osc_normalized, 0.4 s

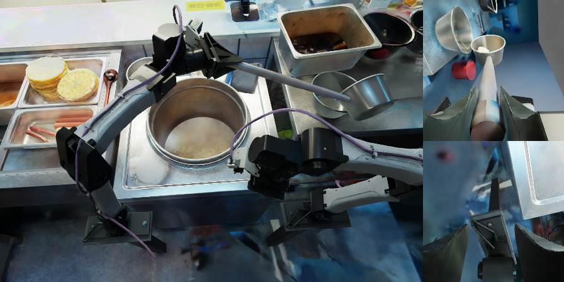R 43 -140 475, 8 35 -93, 96 -27 -1, 54. L 341 -72 657, 37 -92 -12, -18 -19 96, 25. Camera -171 20 1152, 48 -2 -88, -6 -100 -2

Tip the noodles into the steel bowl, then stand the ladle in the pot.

[0.000, 0.000, 0.000, 0.000, 0.000, 0.000, -0.28, 0.105, 0.024, -0.080, 0.016, 0.334, 0.065, 1.00]
